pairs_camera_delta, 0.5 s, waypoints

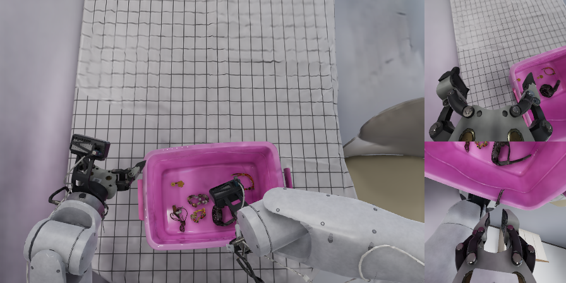R 78 222 730, -9 40 91, 90 -36 25, 25. L -221 31 757, 15 -62 77, 97 22 -2, 121. Camera 996, 4 -23 -97

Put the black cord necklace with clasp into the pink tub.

R: position x=+4 y=+3 z=-3 rotation rx=-0.6 ry=+0.2 rz=+0.2
